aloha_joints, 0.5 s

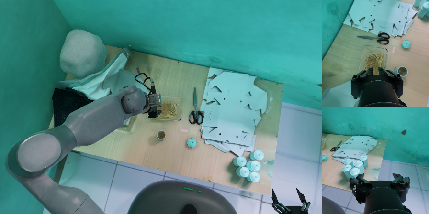R joints -111 77 72 136 14 -36 -42, 297 -332 111, 76 22 -60, 28 -96 -1, 97. L joints 114 39 -57 -100 -71 26 29, 487 243 109, 18 -28 -94, -92 -40 -6, 18. Camera 257 170 1236, 21 6 -98, 26 -97 -1
[1.993, 0.682, -0.990, -1.740, -1.234, 0.450, 0.502, 0.19, -1.933, 1.350, 1.259, 2.372, 0.253, -0.622, -0.740, 1.00]

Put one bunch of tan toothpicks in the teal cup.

[2.079, 0.950, -0.980, -1.582, -1.205, 0.453, 0.626, 0.17, -1.933, 1.350, 1.259, 2.372, 0.253, -0.622, -0.740, 1.00]
